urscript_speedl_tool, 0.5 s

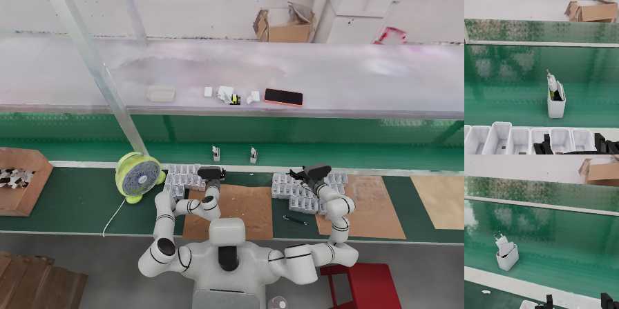R 326 987 579, -22 58 78, 96 -1 27, 62. L -68 1057 615, 0 58 82, 100 -1 0, 62. Camera 1146, 1 83 56, 100 -1 0

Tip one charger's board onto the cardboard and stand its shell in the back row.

speedl(in_tool([0.000, 0.000, 0.000, 0.00, 0.00, 0.00]), a=5) # right
rq_move(0) # right
speedl(in_tool([0.010, -0.003, 0.027, 0.01, 0.04, 0.01]), a=5) # left
rq_move(0) # left
